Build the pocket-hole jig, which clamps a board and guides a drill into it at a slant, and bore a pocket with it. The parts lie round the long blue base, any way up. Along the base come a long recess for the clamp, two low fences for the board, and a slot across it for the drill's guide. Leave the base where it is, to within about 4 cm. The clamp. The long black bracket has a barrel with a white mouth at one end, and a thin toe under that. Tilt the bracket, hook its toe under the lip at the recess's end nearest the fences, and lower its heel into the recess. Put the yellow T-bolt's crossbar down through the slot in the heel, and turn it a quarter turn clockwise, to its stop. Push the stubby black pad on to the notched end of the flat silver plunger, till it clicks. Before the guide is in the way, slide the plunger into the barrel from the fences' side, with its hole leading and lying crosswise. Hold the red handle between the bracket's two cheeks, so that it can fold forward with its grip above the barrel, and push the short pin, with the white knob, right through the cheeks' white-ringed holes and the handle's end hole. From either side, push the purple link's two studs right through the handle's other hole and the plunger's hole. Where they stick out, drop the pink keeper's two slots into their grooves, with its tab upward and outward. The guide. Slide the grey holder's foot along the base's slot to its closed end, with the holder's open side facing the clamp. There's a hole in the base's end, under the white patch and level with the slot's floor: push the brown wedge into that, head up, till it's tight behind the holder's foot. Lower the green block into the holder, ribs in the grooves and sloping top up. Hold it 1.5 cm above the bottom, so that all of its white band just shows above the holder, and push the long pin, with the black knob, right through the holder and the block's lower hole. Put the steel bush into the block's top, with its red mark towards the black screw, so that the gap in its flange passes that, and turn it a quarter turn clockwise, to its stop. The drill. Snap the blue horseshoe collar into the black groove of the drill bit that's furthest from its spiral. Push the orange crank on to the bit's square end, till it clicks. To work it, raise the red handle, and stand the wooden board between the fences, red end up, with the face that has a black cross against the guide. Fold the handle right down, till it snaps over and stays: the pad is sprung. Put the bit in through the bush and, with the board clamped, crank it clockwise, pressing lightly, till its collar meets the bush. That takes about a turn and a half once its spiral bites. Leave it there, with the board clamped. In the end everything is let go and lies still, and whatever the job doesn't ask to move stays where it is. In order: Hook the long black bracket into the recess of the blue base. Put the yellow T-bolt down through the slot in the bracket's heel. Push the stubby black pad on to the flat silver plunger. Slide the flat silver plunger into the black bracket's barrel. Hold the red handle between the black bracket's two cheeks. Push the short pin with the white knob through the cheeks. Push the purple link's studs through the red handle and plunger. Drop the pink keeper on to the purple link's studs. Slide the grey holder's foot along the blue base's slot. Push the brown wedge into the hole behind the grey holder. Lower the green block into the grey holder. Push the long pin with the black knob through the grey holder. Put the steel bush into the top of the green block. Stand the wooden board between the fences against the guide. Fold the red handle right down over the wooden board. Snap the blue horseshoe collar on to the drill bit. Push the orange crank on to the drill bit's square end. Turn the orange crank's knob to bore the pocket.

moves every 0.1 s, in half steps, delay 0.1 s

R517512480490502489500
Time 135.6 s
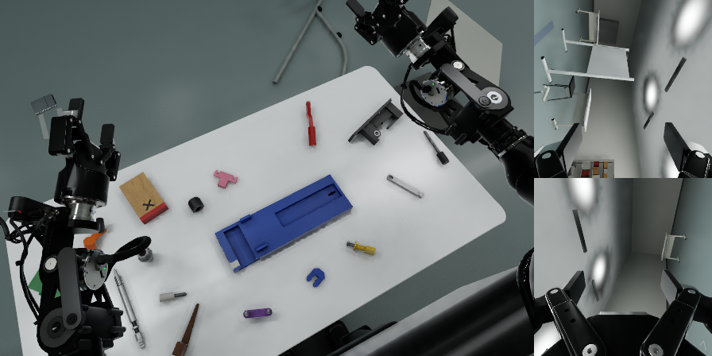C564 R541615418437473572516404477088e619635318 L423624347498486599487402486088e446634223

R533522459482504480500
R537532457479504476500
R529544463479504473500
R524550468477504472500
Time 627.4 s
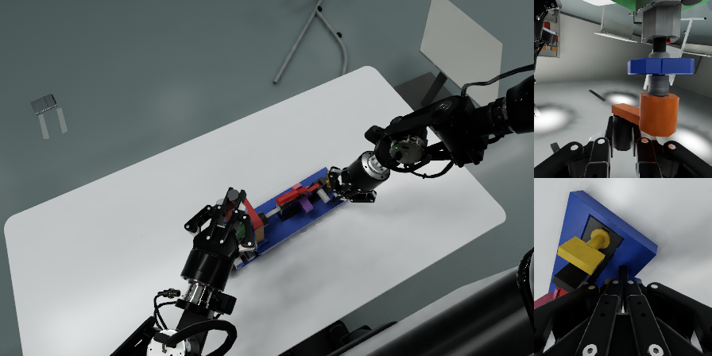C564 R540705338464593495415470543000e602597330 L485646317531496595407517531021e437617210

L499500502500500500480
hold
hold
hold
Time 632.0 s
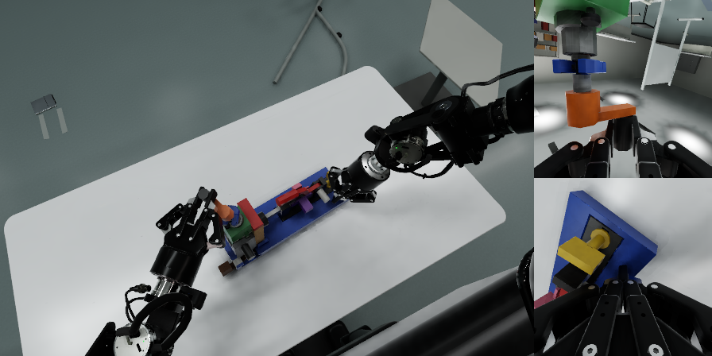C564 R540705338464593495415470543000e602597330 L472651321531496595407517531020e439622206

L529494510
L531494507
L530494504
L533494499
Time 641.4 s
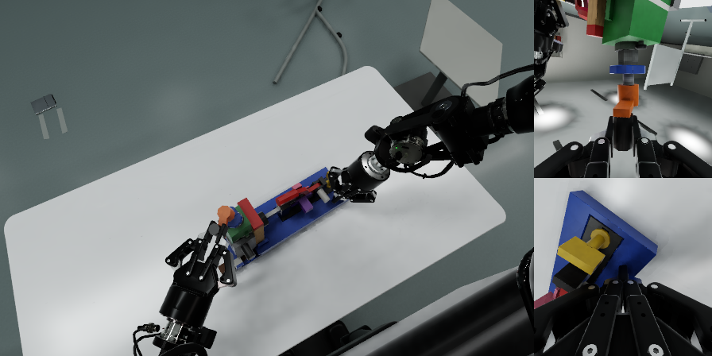C564 R540705338464593495415470543000e602597330 L476654304532496595407518533020e439618197

L492502502
L493502503
L493502503
L493502503
L493502503
L493502503
L493502503
L495502501
L495502501
L493502503
L493502503
L495502501
L497500501
L500500500500500500490
L500500500500500500530
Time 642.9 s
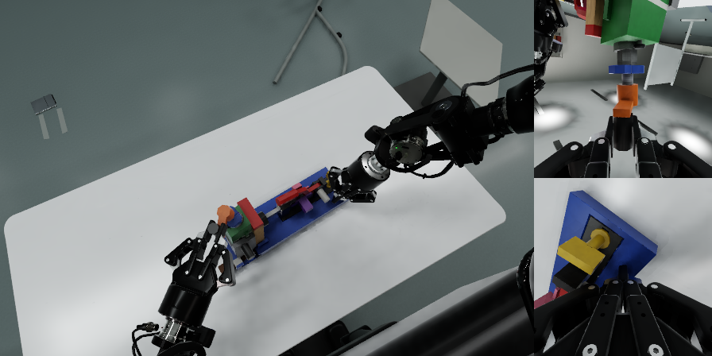C564 R540705338464593495415470543000e602597330 L476654305532496595407517532020e439618197

L500500500500500500530
L500498500500500500525
L503496499501502498507
L504496500
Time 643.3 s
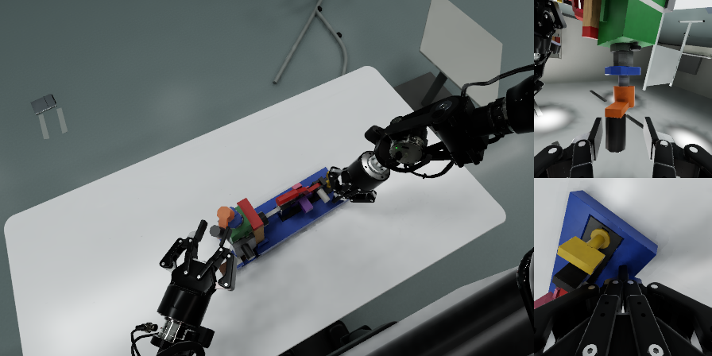C564 R540705338464593495415470543000e602597330 L475655305532496595407518532049e439617197

L504494500
L504494500
R502482497 L493496473
R504466493 L483500443
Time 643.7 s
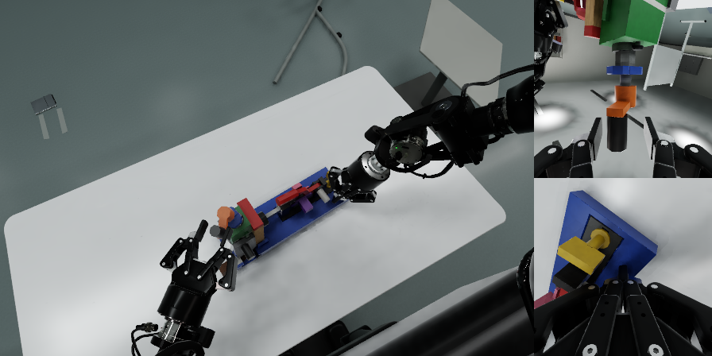C564 R540704337464593494415470543000e602596330 L475653303533495594407518533049e439616195

R501472498 L484508456
R510474499 L484510456e509486466
R521470496 L482504445e512482460
R524470498 L477510440
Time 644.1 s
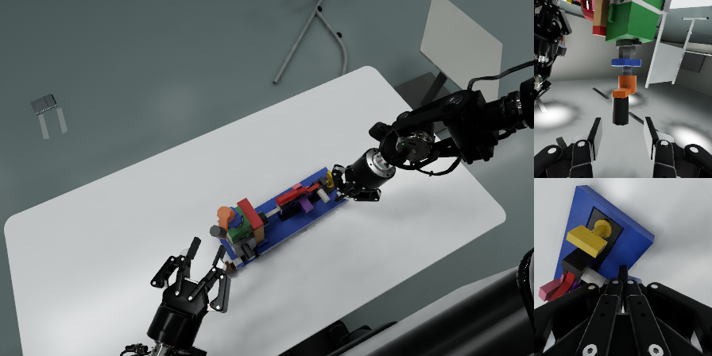C564 R542698336464593494415470543000e605592329 L472654293533494594407518533049e440612190

R520478498 L483508455
R520478498 L491506476
R522478499 L496506491
R522480499e511474493 Le509510485
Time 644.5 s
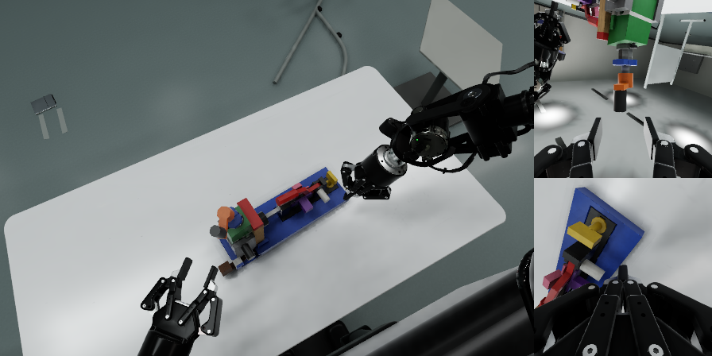C564 R546693335464593494415470543000e610588328 L470654287532495594407518533049e441610186

R517484499e507476492 Le511512481
R512486500 L499504497
R512488500 L501504498
R513488498
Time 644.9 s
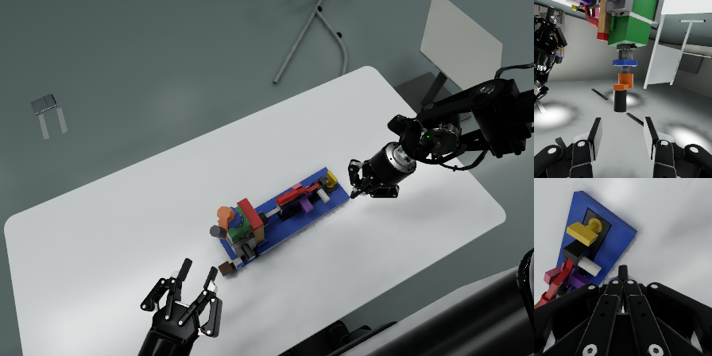C564 R549691335464593495415470543000e612584327 L470655287532495594407518533049e442611185

R513488498
R510490499 Le510510483
R506494501 Le509510485
R504498500 L499502497
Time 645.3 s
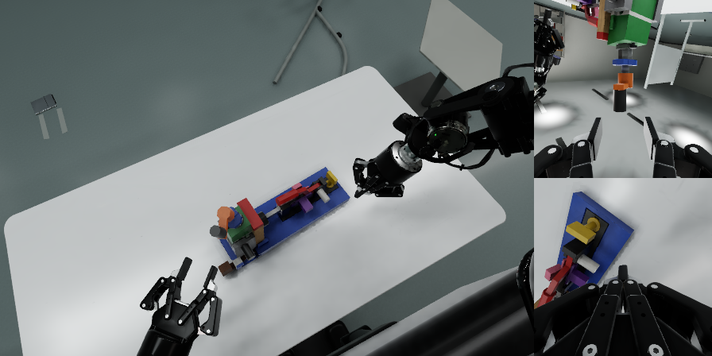C564 R551689334464593494415470544000e614583326 L470655287532496595407518532049e442611184

hold
hold
hold
hold
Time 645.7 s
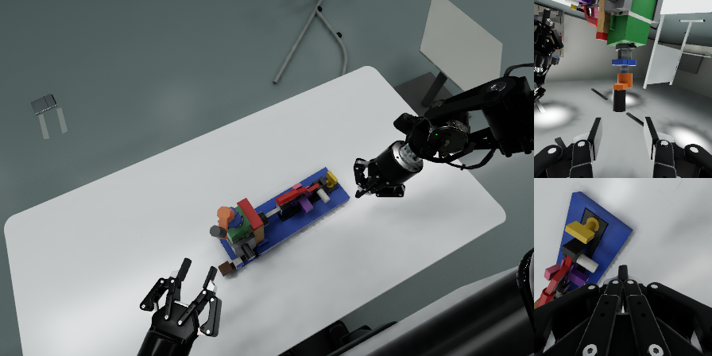C564 R551689334464593494415470543000e614583326 L470655287532496595407518532049e443612183

hold
hold
hold
R500500500500500500540
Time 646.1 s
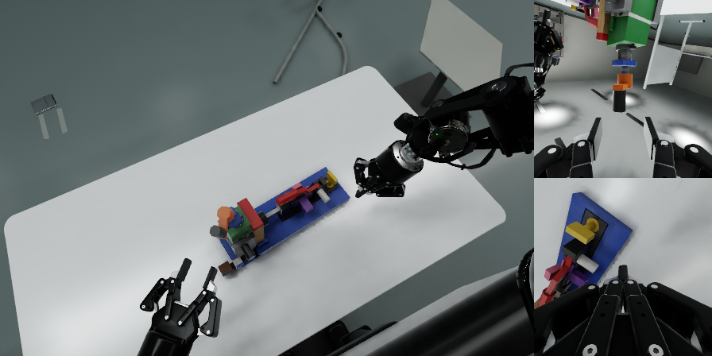C564 R551689334464593495415470543000e614583326 L470655287532496595407518532049e443612183

R500500500500500500540
R500500500500500500530
R500500500500500500510
hold
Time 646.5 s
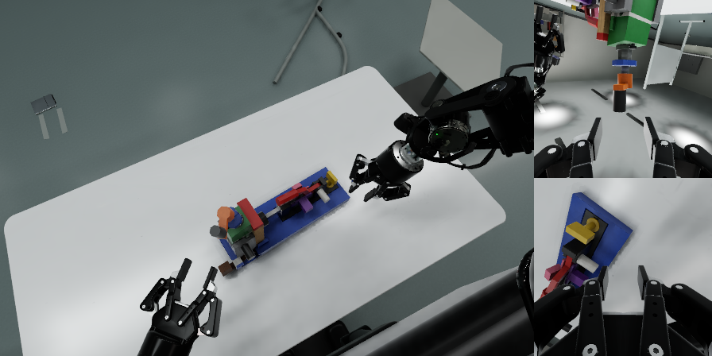C564 R551689334464593495415470543039e614583326 L470655287532496595407518532049e443612183

hold
hold
hold
hold
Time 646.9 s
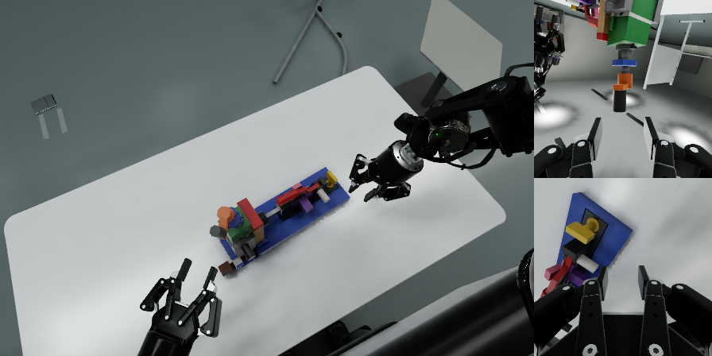C564 R551689334464593495415470543039e614583326 L470655287532496595407518532049e443612183

hold
hold
hold
hold
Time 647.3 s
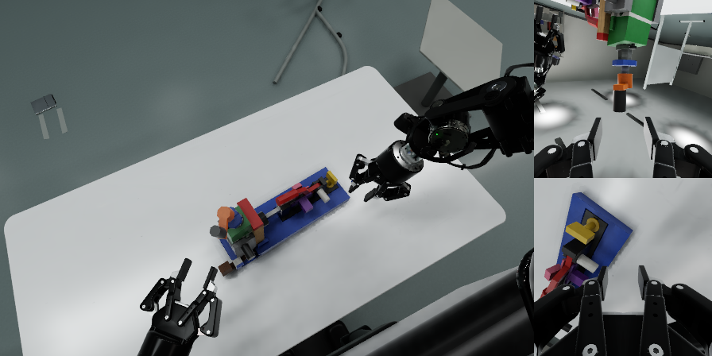C564 R551689334464593495415470543039e614583326 L470655287532496595407518532049e443612183

hold
hold
hold
hold
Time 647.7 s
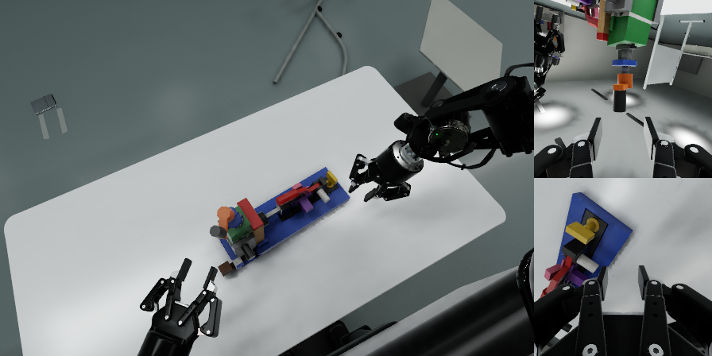C564 R551689334464593495415470543039e614583326 L470655287532496595407518532049e443612183

done
